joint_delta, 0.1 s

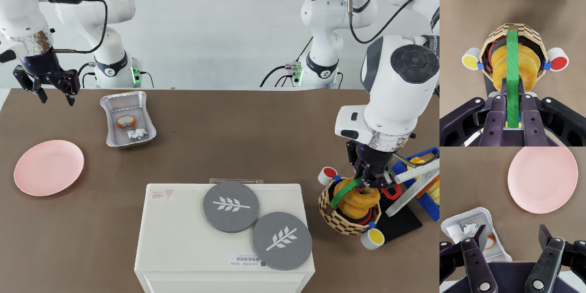R joints 11 -22 -11 -129 -6 108 9, 444 -417 250, 1 -1 -100, -9 -100 1, 66. L joints -4 20 -14 -83 12 103 53, 661 314 217, 1 12 -99, -93 -37 -6, 15. Camera 1059 -40 887, -59 4 -80, 2 100 3

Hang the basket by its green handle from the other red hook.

R500500500500500500500501 L500500499513502497500485
